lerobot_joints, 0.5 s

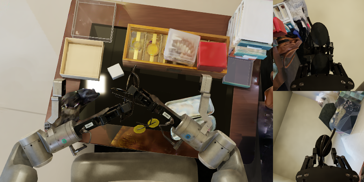R joints -24 3 -5 -96 53 33 47, 337 -10 272, 59 79 16, 35 -7 -94, 34. L joints 20 18 12 -90 -61 36 -56, 297 19 256, 38 -91 19, -33 6 94, 39. Camera 159 -9 1157, 19 0 -98, -2 -100 0
{"right_j1.pos": -24.4, "right_j2.pos": 3.1, "right_j3.pos": -5.4, "right_j4.pos": -96.4, "right_j5.pos": 53.0, "right_j6.pos": 32.5, "right_j7.pos": 46.8, "right_grip.pos": 49, "left_j1.pos": 19.7, "left_j2.pos": 18.3, "left_j3.pos": 11.8, "left_j4.pos": -90.2, "left_j5.pos": -61.4, "left_j6.pos": 36.5, "left_j7.pos": -55.9, "left_grip.pos": 56}

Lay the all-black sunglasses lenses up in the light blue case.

{"right_j1.pos": -25.6, "right_j2.pos": 4.1, "right_j3.pos": -4.6, "right_j4.pos": -96.9, "right_j5.pos": 53.3, "right_j6.pos": 32.7, "right_j7.pos": 48.1, "right_grip.pos": 77, "left_j1.pos": 20.1, "left_j2.pos": 19.6, "left_j3.pos": 11.3, "left_j4.pos": -90.1, "left_j5.pos": -61.3, "left_j6.pos": 36.5, "left_j7.pos": -57.3, "left_grip.pos": 46}
